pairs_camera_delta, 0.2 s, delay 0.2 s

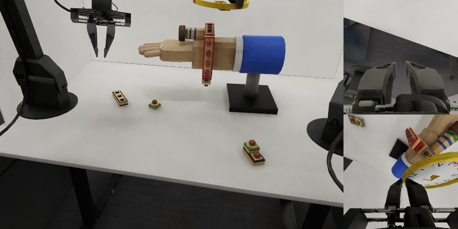R 184 -315 760, 40 63 67, -46 -49 74, 6. L -184 -168 710, -2 100 2, 98 2 18, 13. Camera 476, 0 -86 -52

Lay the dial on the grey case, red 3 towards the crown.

R: position x=-45 y=+15 z=+24 rotation rx=-0.4 ry=+15.5 rz=+6.3 grip=-6 | L: position x=+0 y=+0 z=+0 grip=-1
